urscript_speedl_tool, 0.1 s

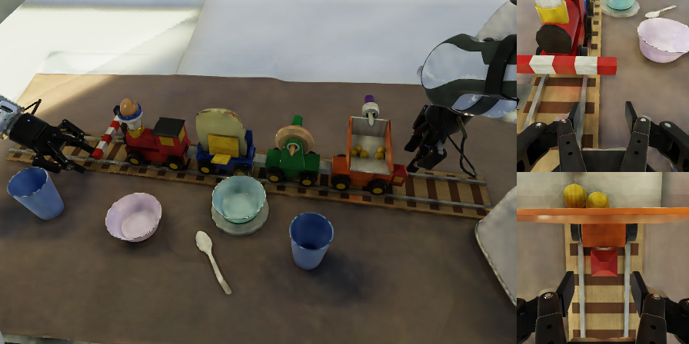R 314 592 517, -20 98 3, 18 1 98, 56. L -432 653 580, 78 61 -14, -16 -2 -99, 58. Camera 705, -2 77 63, 100 3 0

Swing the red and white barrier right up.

speedl(in_tool([0.000, 0.000, 0.000, 0.00, 0.00, 0.00]), a=5) # right
rq_move(91) # right
speedl(in_tool([0.000, 0.000, 0.000, 0.00, 0.00, 0.00]), a=5) # left
rq_move(86) # left
